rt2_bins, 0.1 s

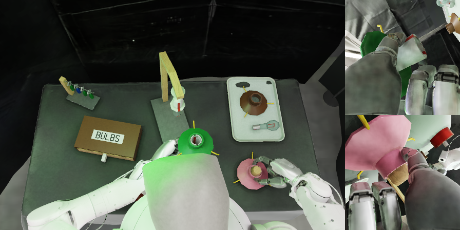R 277 -306 49, 4 65 -76, -100 7 1, 48, tips -53 -67 200, -51 -127 200, -26 -78 97, -6 -80 91, 13 -86 81. L 349 -59 154, 5 -98 -18, 98 8 -16, 40, tips -48 74 196, -48 124 197, -25 79 97, -4 81 92, 15 86 82. Camera 48 38 1169, 40 -2 -92, -3 -100 0

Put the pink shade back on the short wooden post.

0 128 128 128 128 128 128 155 128 128 128 128 128 128 128 128 128 128 128 128 128 128 128 128 128 128 128 128 128 183 128 128 128 128 128 128 128 128 128 128 128 128 128 128 128
